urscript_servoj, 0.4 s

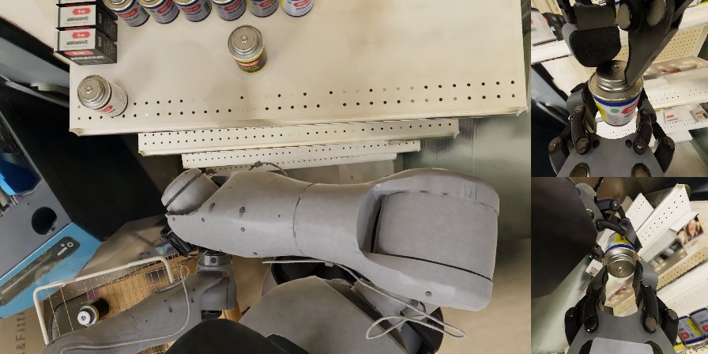R joints -97 85 123 -114 32 -30 38, 355 -81 -31, 20 6 -98, 98 0 20, 43. L joints 160 80 -128 -122 -38 49 75, 370 -82 -82, 69 -73 6, -71 -68 -18, 66. Camera 204 -217 715, 13 5 -99, -70 -70 -13
servoj([-1.6900, 1.4800, 2.1420, -1.9850, 0.5644, -0.5260, 0.6633]) # right
rq_move(163) # right
servoj([2.7906, 1.3950, -2.2257, -2.1359, -0.6690, 0.8538, 1.3075]) # left
rq_move(114) # left

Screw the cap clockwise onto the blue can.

servoj([-1.6889, 1.4934, 2.1273, -1.9892, 0.6685, -0.4498, 0.6864]) # right
rq_move(255) # right
servoj([2.7913, 1.3960, -2.2254, -2.1352, -0.6705, 0.8532, 1.3102]) # left
rq_move(200) # left
